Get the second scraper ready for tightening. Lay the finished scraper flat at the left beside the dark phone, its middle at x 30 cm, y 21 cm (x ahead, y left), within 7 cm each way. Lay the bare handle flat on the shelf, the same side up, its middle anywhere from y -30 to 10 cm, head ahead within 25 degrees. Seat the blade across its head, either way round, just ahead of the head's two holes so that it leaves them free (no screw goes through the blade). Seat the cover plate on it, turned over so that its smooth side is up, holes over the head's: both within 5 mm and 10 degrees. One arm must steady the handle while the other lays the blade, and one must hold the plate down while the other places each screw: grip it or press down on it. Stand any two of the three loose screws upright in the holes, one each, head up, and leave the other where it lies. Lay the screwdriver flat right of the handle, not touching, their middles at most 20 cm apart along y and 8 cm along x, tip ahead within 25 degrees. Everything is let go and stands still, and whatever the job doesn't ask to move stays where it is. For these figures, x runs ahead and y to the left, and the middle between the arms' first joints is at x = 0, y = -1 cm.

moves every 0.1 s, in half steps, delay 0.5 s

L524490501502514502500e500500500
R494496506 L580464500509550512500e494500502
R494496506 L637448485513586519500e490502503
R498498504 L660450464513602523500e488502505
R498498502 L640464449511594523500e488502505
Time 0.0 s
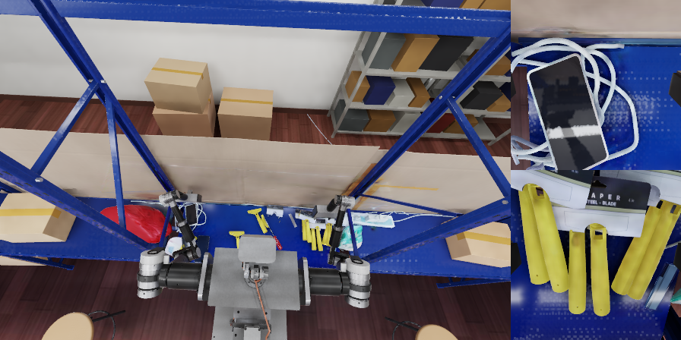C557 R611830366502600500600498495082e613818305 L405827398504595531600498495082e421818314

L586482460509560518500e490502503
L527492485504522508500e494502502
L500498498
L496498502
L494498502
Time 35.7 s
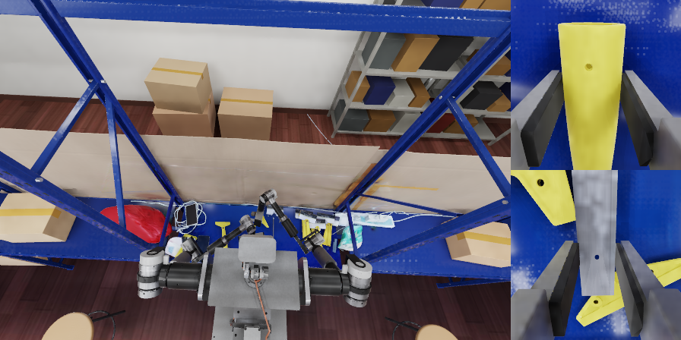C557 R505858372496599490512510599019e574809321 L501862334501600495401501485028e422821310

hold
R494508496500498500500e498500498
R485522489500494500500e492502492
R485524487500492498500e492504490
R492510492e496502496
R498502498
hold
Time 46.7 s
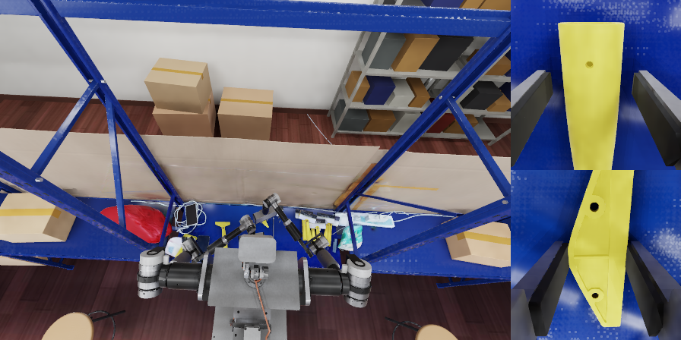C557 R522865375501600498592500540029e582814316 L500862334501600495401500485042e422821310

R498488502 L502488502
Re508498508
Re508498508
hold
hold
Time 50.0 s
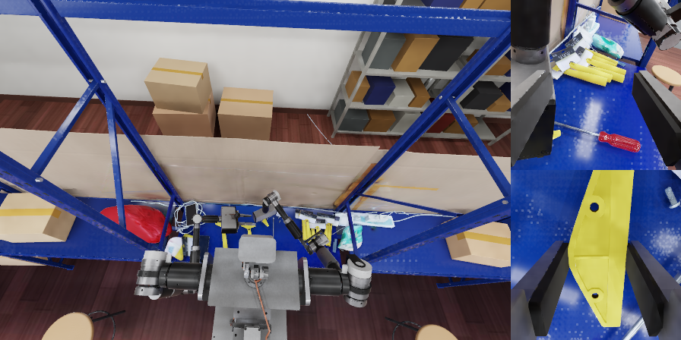C557 R521858375501600499592500540029e582812319 L496802361598519510515471405042e419825273

hold
R498498496498500502500e500502498
R492496490494496508500e500502494
R481490481489488517500e497504490
R473484473483484525500e493506486
R468476470482480533500e491506484
R464466466480478541500e491508480
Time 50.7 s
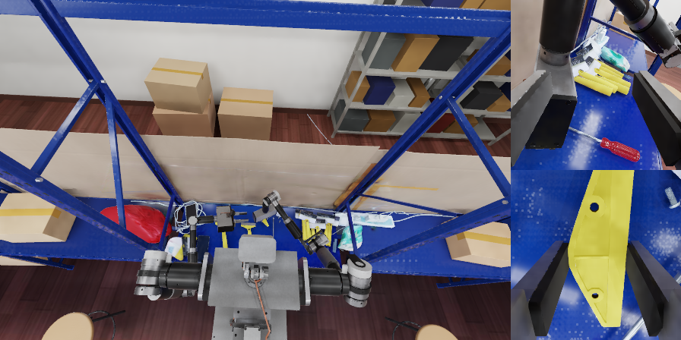C557 R521857375500600498592500540029e582812319 L493801362598516513518469407042e418825270

R462454466480476547500e489508479
R467442472485474555500e489508477
R473432477491476563500e491510472
R481424485495478568500e490510470
R494416492502482570500e491508472
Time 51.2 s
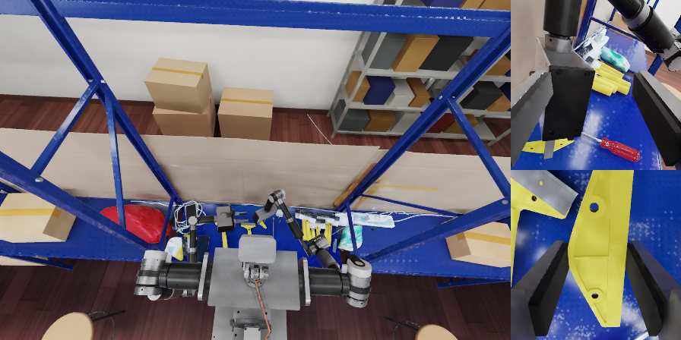C557 R512850367471593479576536554029e580814315 L493801362598516513518469407042e418825270

R508412504510488572500e493508472
R524412509516492571500e493508472
R539416514520498569500e495508474
R551422517523504567500e495508474
R561432519527510561500e495506474
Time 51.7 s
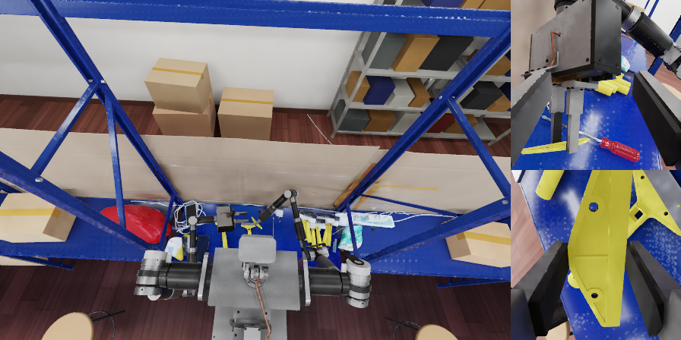C557 R507831362432564464532570564029e578816309 L493801362598516513518469407042e418825270

R567442519527514553500e497506476
R567452515526516545500e497506480
R563462511524516539500e497504482
R554474507520514531500e499504486
R542482506513512521500e499502490
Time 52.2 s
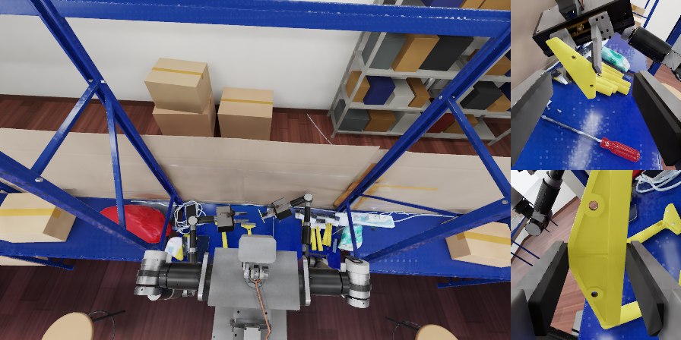C557 R518809366405515472486558580029e577818302 L493801362598516513518469407042e418825270

R524490503507508512500e500502494
R508498500e500500498
hold
hold
hold
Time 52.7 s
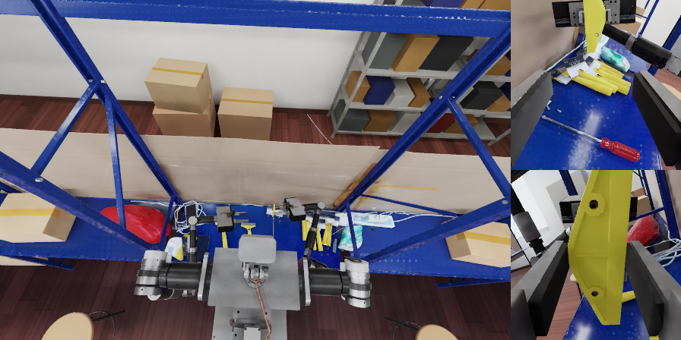C557 R534799368402487486482535592029e576819298 L493801362598516513518469407042e418825270

hold
R480498499e490498497
R444492493e467496486
R437490489502500500500e463494484
R468494494e482496493
R494498498
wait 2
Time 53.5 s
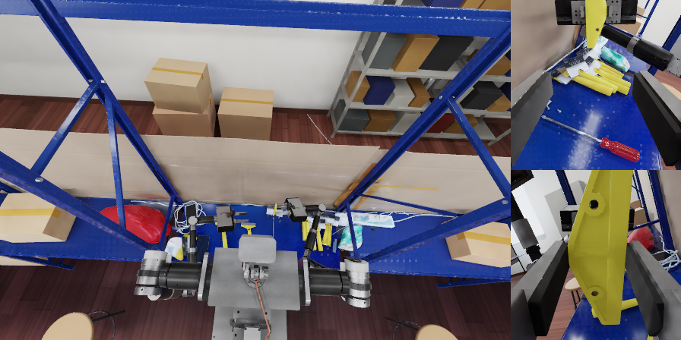C557 R528797368402485487483533593029e574819296 L493801362598516513518469407042e418825270

hold
L555514515e530496504
L660538530498498500500e587484512
L683534519e595480509
L594510497e548488506
L518500497
hold
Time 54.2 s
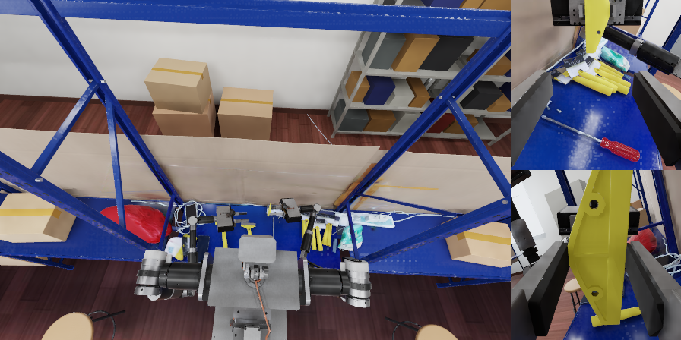C557 R525797367402485487482532593029e570818294 L497804364598517514519468407042e421824271

hold
hold
L504500500500502500495
L506500502500502500495
L506498502502500500492e471510514
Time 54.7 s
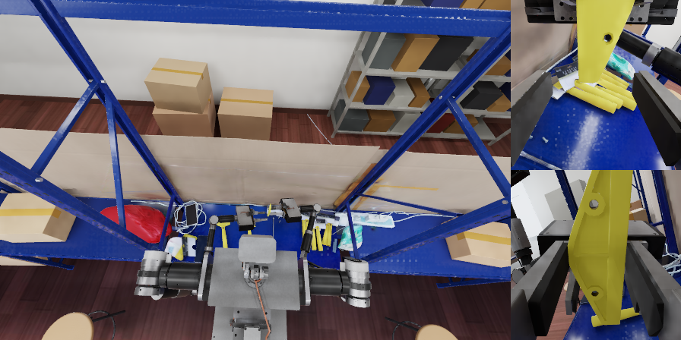C557 R525797367402485487482532593029e570818294 L521808366598517514518467407042e432822272

L504498502502500500492e461512516
L504504500500502502494
L504502500
L504500500
L504500502502500498500e475506513
L504500502e469508516
L504504498
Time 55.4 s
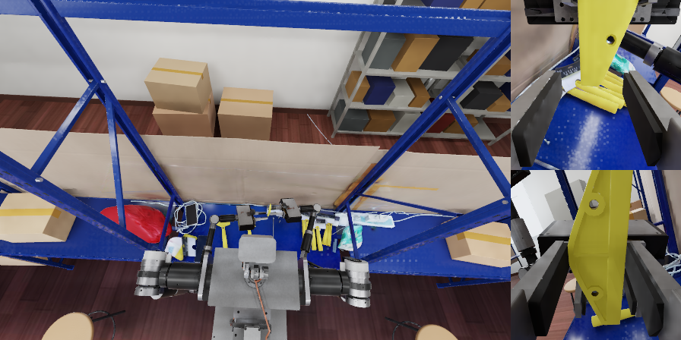C557 R525797367402485487482532593029e570818294 L522808366598517513518468407029e427824274

L506500500
L504500502500502500500
L504500502e487504515
Le483504511
hold
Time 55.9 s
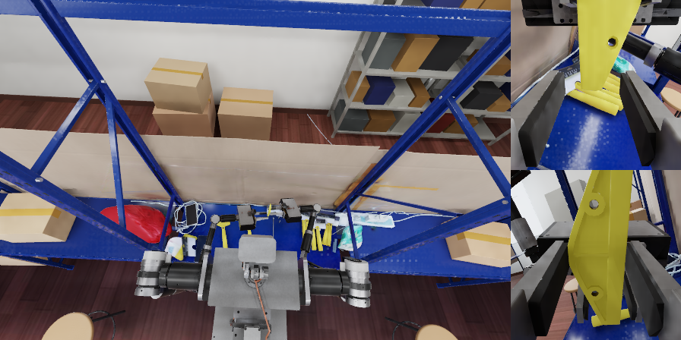C557 R525797367402485487482532593029e570818294 L523808366598516513518469407029e424825276

hold
hold
hold
L500500498500500502500
L498500498500498504500
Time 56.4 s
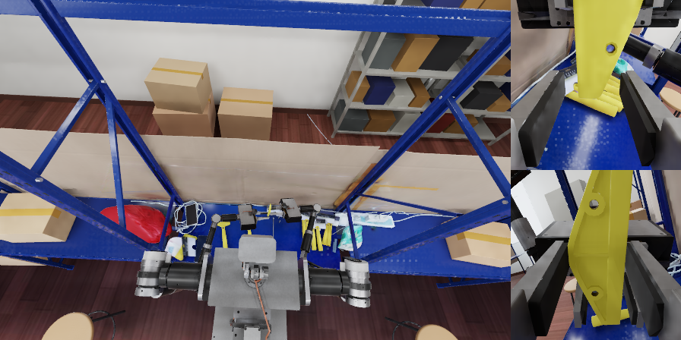C557 R525797367402485487482532593029e570818294 L524808366598516512517469407029e423825278

hold
hold
hold
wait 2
L500500500500500502495
L500500500500500502495
